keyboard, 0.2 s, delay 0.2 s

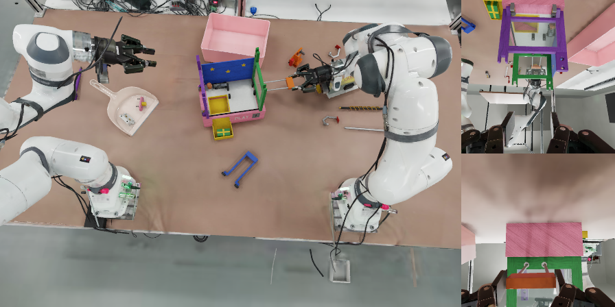R 295 987 688, -95 25 -16, 16 1 -99, 58. L -261 682 577, 87 44 20, -23 1 97, 44. Camera 1090, 1 95 32, 100 -1 0

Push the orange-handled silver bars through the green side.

R> x40
